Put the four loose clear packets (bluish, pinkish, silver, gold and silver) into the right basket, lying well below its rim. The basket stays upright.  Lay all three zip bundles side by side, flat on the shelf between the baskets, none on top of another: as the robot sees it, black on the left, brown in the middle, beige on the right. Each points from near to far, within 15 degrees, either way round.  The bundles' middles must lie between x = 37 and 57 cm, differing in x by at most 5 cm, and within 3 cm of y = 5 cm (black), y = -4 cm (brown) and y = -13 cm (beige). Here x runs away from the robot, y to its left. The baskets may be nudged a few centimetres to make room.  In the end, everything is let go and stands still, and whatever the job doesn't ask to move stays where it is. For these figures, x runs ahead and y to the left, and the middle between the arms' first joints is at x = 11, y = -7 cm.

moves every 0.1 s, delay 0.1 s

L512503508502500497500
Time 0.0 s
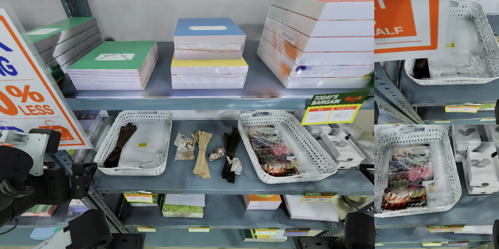C542 R610579303501553585600503497098 L435580308505555583600500494098

L524506517504500494500
L527506519505500493500
L531506521505501492500
L533507523505501491500
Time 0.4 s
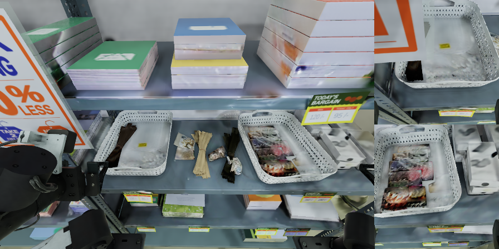C542 R610579303501553585600503497098 L441583311506554584600498494098

L534510524505500493500
L535512527505500493460
L536511529505499493460
L534508527505500493461
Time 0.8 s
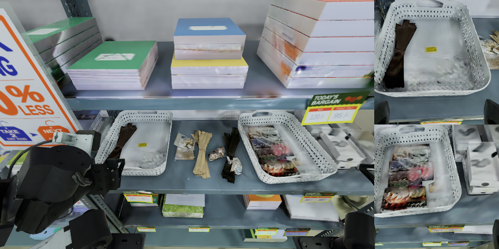C542 R610579303501553585600503497098 L450590318508553585600494494070

L538505529505502494481
L540504530505503494490
L533501525505502495500
L533499527505502494500
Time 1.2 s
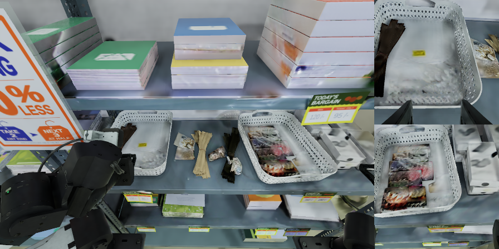C542 R610579303501553585600503497098 L459595325509552585600492495041

L533497530506502493500
L527497526505502494500
L529499528505502495500
L532497530505502494500
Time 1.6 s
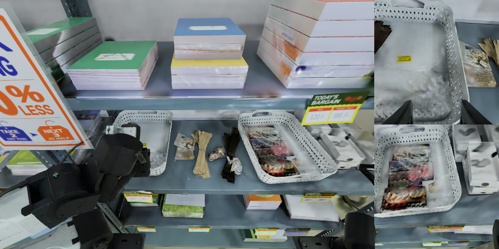C542 R610579303501553585600503497098 L467598332510551585599490494041

L526497524505502495500
L526500527503502496500
L526500530503503496500
L523498528503502496500
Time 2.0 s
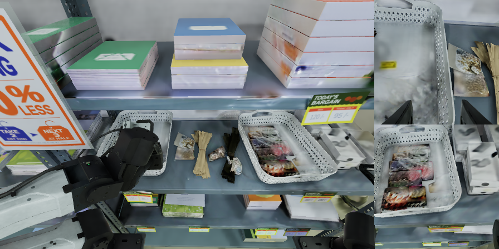C542 R610579303501553585600503497098 L474601339511552585599489494041

L524500532500504497500
L525496537500504496500
L524490540501504495500
L523494542499505495500
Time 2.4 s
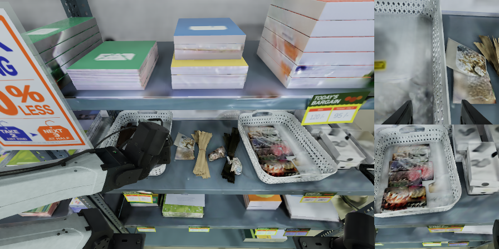C542 R610579303501553585600503497098 L478608347509558581600492494041

L519498542497505496500
L516503544495504497500
L515499532497505497500
L513503526499505497500
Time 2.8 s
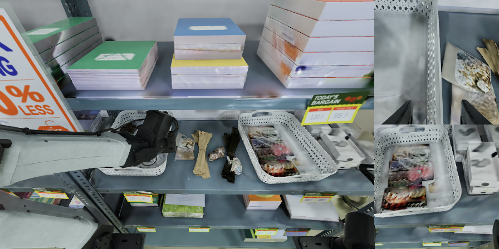C542 R610579303501553585600503497098 L481613358509565575600491495041

L511505521500504497500
L509508523500503498500
L508506522500502498500
L508498520502502497500
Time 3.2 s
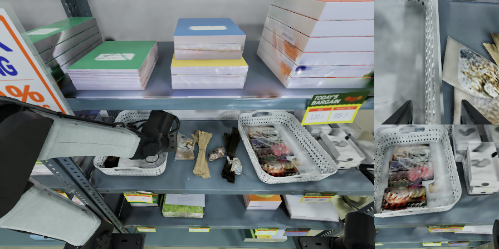C542 R610579303501553585600503497098 L482619362510570571599492494041

L508496516503502498500
L507497513503502498500
L506498510503502499500
L505500509
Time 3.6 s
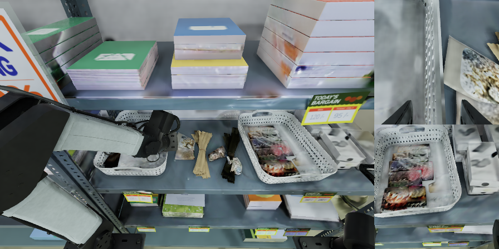C542 R610579303501553585600503497098 L482622364510570570599491494041

L504501508502501500500
L503504506
L502505505
L502502504
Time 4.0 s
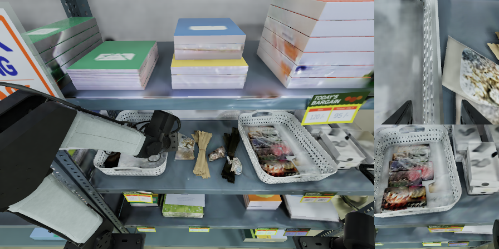C542 R610579303501553585600503497098 L482623365510570571599491494041

L502501504
L502501503
L502502502
L501502502
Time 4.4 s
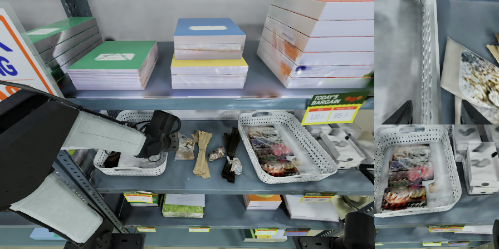C542 R610579303501553585600503497098 L483623365511569571599491494041

L501502502
L501502502
L500502501
hold
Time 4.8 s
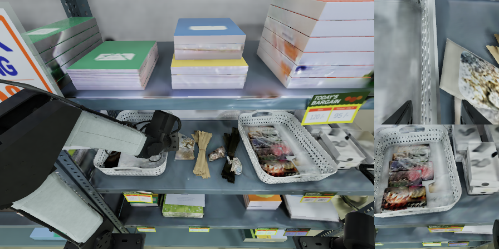C542 R610579303501553585600503497098 L483623366511569571599491493041

hold
hold
hold
hold
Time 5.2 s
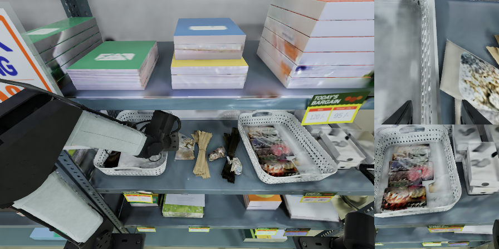C542 R610579303501553585600503497098 L483623366511569572599491493041

L495499495498499504500
L491498491497498507500
L488498490496498508500
L486496492497499507500
L483491498500499505500
L483488503502499503500
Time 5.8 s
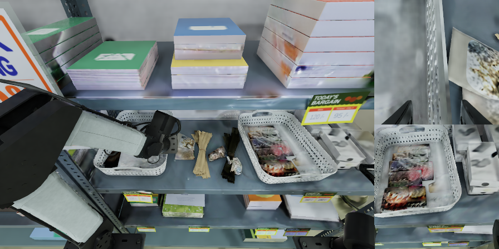C542 R610579303501553585600503497098 L481625364508572569600495493041

L481491504502498502500
L485494502501499502500
L488496501500499502500
L491495501
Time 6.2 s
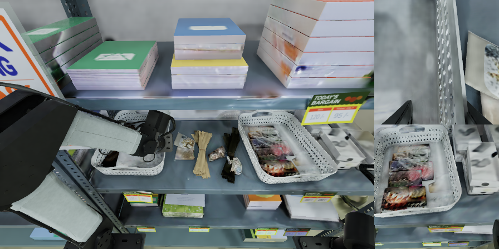C542 R610579303501553585600503497098 L476625365505572569600498494041

L494494500
L496494500
L497494499
L497494499
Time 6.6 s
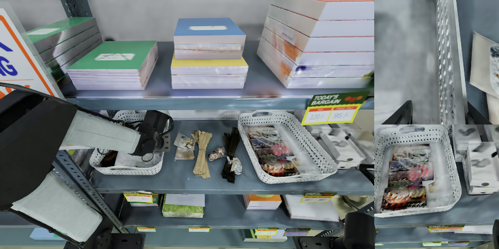C542 R610579303501553585600503497098 L475625366505573569600499494041

L500494499
L503494499502499499500
L506494500502500498500
L507494500502500498500
L506494500502499498500
L506494500502499498500
L506494500
L505494501502499498500
L505494501502499498500
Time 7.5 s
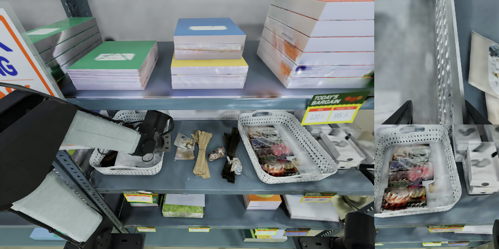C542 R610579303501553585600503497098 L475625366505573569600498494041

L503494501
L502494502
L500494502
L500494502
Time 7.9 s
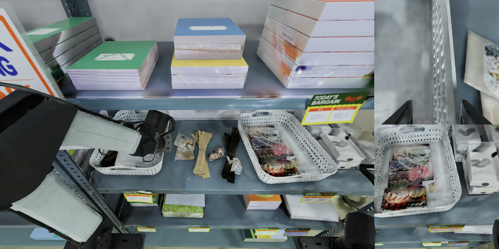C542 R610579303501553585600503497098 L476625365506572569600497494041

L500495502
L500496502
L500498502
hold
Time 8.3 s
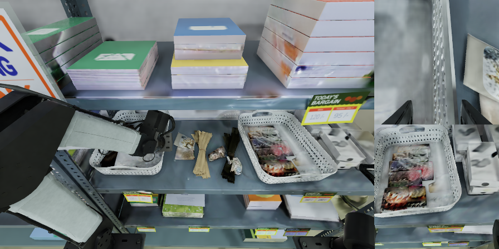C542 R610579303501553585600503497098 L476624366506572570600497495041

L500498501
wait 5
L499486499501500501500
L498474496502499502500
R489504509500501503500 L499463489505498501500
R478509518501502506500 L499460483507498501500
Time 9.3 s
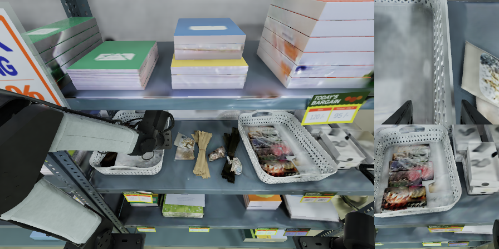C542 R609579303501554584600503497098 L476618366506568573600496495041

R477508519501502507500 L497476482504498502500
R472508521501503508500 L492490472503497503500
R469507523502504510500 L488503462503496504500
R468511523502505509500 L486508454503496505500
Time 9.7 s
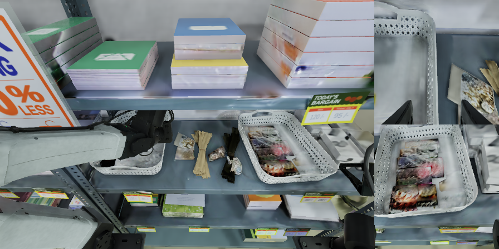C542 R602584307498556583600506498098 L478604361508558581600494494041

R464511522502504510478 L481511455501496506540
R461510521503503510478 L477513459498496507540
R459511521503503510488 L474519458495496509539
R472506517504506509500 L478522466493497509518
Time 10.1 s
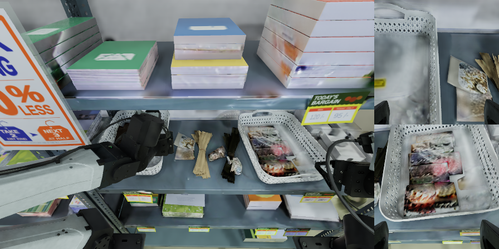C542 R593590312495558581600510499077 L476601350508552585600494494080

R471502516504506510500 L476521468492498509509
R466501516503505510500 L473519469491497509500
R459505517502504508500 L470517465491498510500
R469504513502504506500 L476518473492499509500
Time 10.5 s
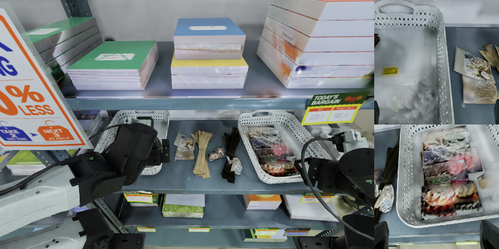C542 R581595317494560580599515496077 L471599341507551586600496495097

R468500513503504507500 L474518473491498510500
R465496514503504507500 L472516472491498509500
R465497515502504506500 L473514472492499509500
R461495517502505505500 L471509472493499507500
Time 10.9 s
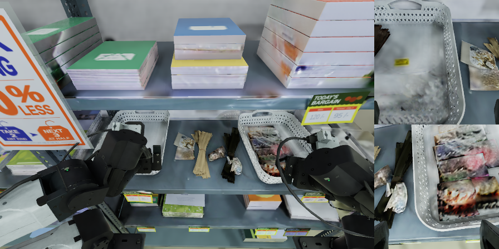C542 R571599320495562578599515495077 L466598334506552585600497494097

R456489518503505508500 L471507472494499507500
R456486518504505509500 L473506474493499508500
R456488519504505510500 L473502475494499507500
R456491520504505510500 L471499476494498507500
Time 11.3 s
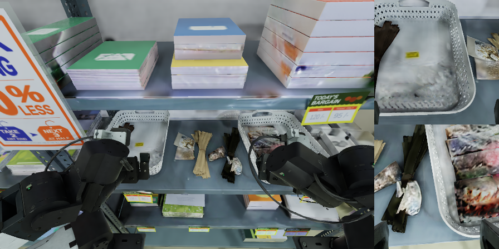C542 R560602324498565576599514491077 L459597327507552585600497494097

R453491522504505510500 L469498474494498507500
R465490517504504509500 L476501480494499507500
R470499517504505509500 L474500480494499507500
R473508519503506508500 L471497479494498507500
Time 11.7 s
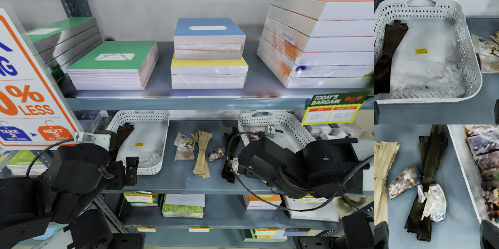C542 R549604328498564576598518488077 L453593321507552585600497494097

R469518522502507507500 L468490475495499506500
R476510519502506507500 L478495480494501506500
R483511519503506508500 L478498479493503507500
R488512519503506509500 L478499479492503508500
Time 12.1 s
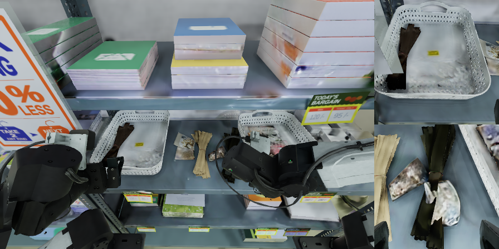C542 R544612332500565576597518484077 L446587316505551586600496497097

R491519518501506506500 L475494479493502507500
R495523515500506504500 L472495482494497507500
R498518509500504503500 L476501487494496507500
R502516507500504502500 L481502489495497507500
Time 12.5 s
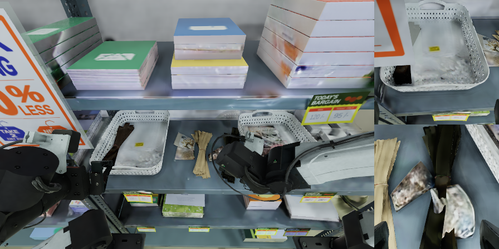C542 R541617337501564577595523479077 L442583312509553584600497492097

R504513505500503501500 L484500491496498506500
R505514505499503500500 L487497492497498505500
R506514504499503499500 L488497493497499504500
R506513504499503499500 L490498494497499504500
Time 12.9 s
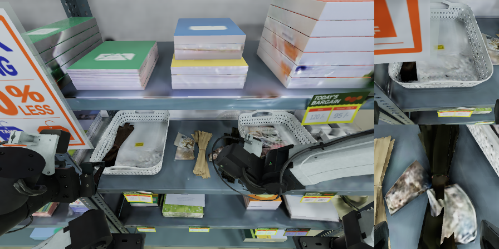C542 R542620338502564577594524478077 L439582310508553584600497493097

R506513504499503498500 L490499494497499505500
R507514503498503498500 L491499495497499505500
R507513503498503498500 L492500495497499505500
R506510502 L493502496497499506500
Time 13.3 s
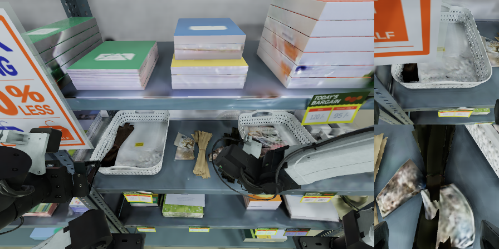C542 R543623339504565576594523476077 L437579309509552585600495493097

R504507501 L494504497496499506500
R504506500 L495505497496499506500
R504506500 L495505497496499506500
R504505500 L495505498496499506500
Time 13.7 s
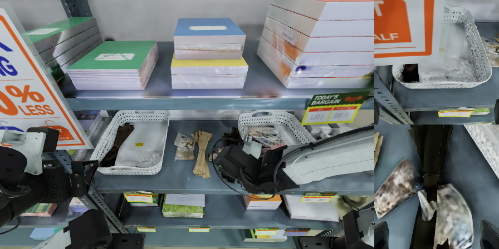C542 R543624339505566575594522475077 L437578308509552585600495493097

R503503500 L496504498497499505500
L497503499497499504500
L499502500498499503500
hold
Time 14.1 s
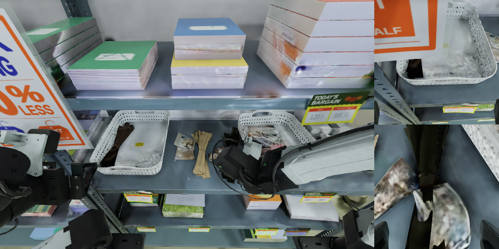C542 R544625339506566575594522474077 L436580308506555583600499493097

hold
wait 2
R501503502
R502505504
R502507505500501500500
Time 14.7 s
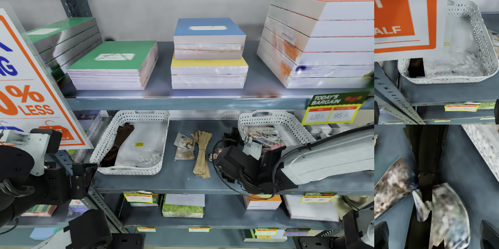C542 R544625339506566575594522473077 L435580308505556583600500494097

R500506505
R498504504
R498505504
R498506504500500501500
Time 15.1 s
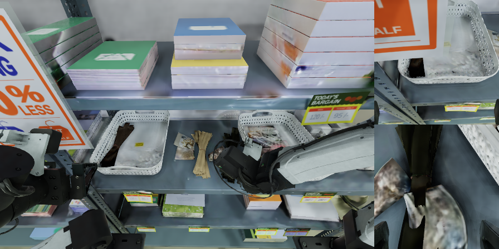C542 R545628341508566575593522471077 L435580308505556583600500494097

R499507504
R498507504
R498505503
R497505503
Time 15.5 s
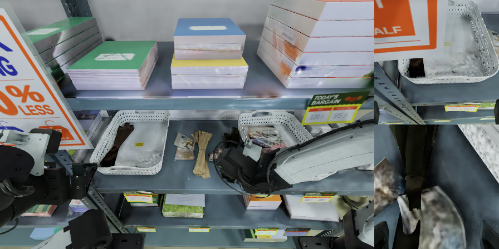C542 R546630342509566574593522470077 L435580308505556583600500494097

R497506502
R497508502
R497509502
R497506502
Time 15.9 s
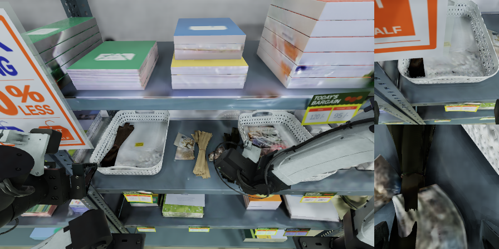C542 R546632342508566575592523469077 L435580308505556583600500494097

R500500500500500500500
R500500500500500500500
hold
hold
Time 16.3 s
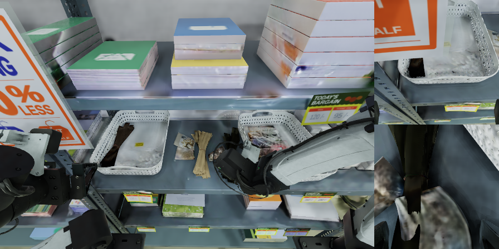C542 R545632343508565576592524470077 L435580308505556583600500494097

R500500500500500500494
R500500500500500500494
R500500500500500500488
R500500500500500500488
R500500500500500500488
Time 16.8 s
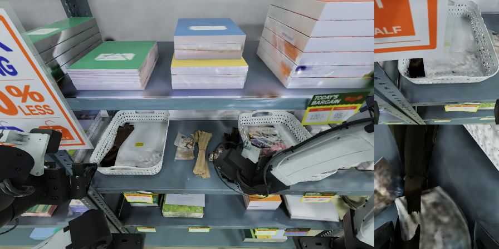C542 R545632343508565576592524470064 L435580308505556583600500494097

R500500500500500500488
R500500500500500500488
R500500500500500500488
R500500500500500500494
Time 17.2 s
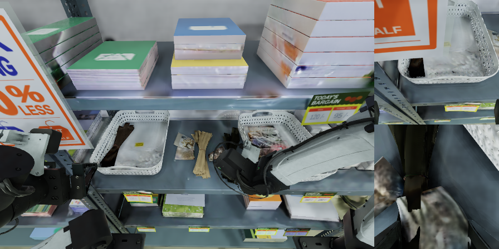C542 R545632343508565575592524470055 L435580308505556583600500494097

R500500500500500500494
R500490500500500500494
R500480500500500500504
R500470499
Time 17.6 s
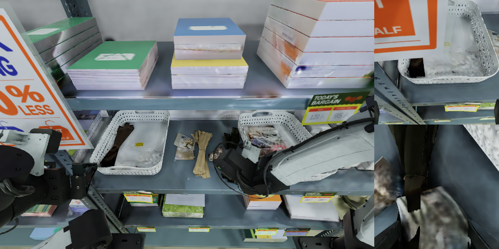C542 R546632343508565575592523470054 L435580308505556583600500494097

R499460500
R495464503
R495474503
R497485502
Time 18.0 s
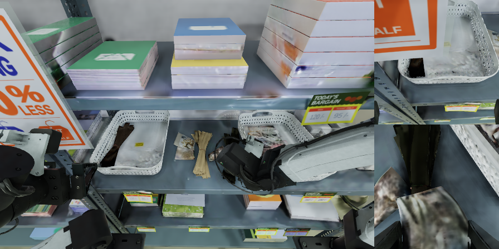C542 R546626342509565575592523470054 L435580308505556583600500494097

R497487502
R495486503
R494485503
R494486503502500503500
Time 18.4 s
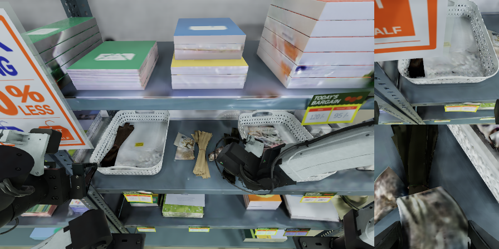C542 R547626342510566574593521469054 L435580308505555583600500494097

R495489503
R498494501
hold
hold
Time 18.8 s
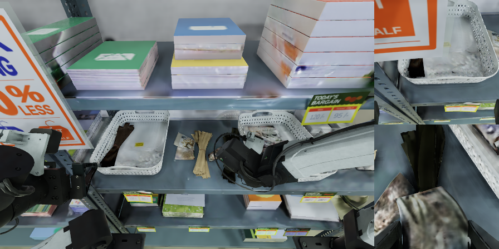C542 R546623343508565575592523470054 L435580308505555583600500494097

hold
hold
R507483503503502497500
R514467505506504494500
R523452508509506494500
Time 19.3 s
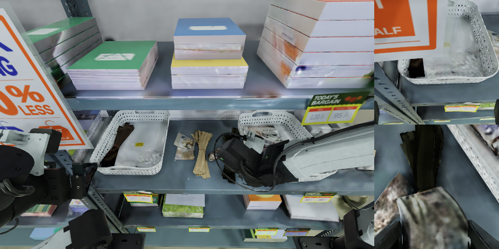C542 R546621343509565576592523469054 L435580308505555583600500494097

R531447509512508493500
R544455508512511492500
R552464508511512491500
R555478509509512492500
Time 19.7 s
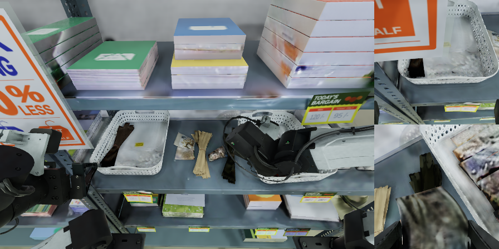C542 R553604345514556582589529465054 L435580308505555583600500494097

R556491509507511493500
R544505505503507493500
R537514508500505495500
R533517512499504497500
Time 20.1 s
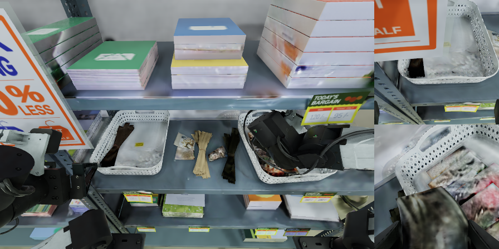C542 R569599348526550582584530455054 L436580308505555583600500494097

R531520514498503498500
R523530513496500500500
R514537514495497501500
R510543514494496502500
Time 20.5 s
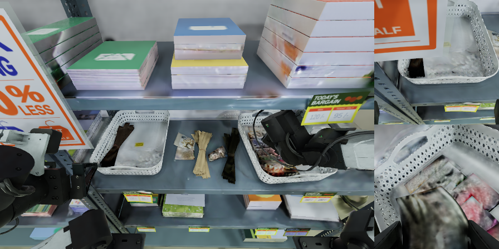C542 R581604351533552579580529448054 L436580308505555583600500494097

R507548513492496501500
R504545512493495502500
R502539510495495502500
R500532507496495502500
